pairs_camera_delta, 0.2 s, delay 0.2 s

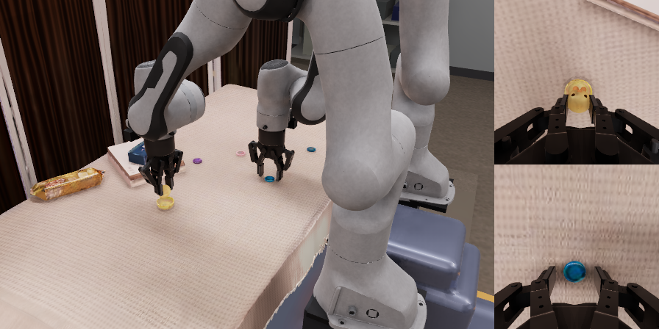R 67 25 1332, -1 86 50, 89 24 -39, 48. L -218 56 1191, -1 86 50, 62 -39 68, 27. Camera 715, 1 -86 -50

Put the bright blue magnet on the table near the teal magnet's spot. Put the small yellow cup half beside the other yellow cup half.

R: position x=-18 y=-49 z=+9 rotation rx=+0.0 ry=-0.2 rz=-0.1 grip=+8 | L: position x=-1 y=+11 z=+6 rotation rx=-0.1 ry=+0.0 rz=+0.0 grip=-27
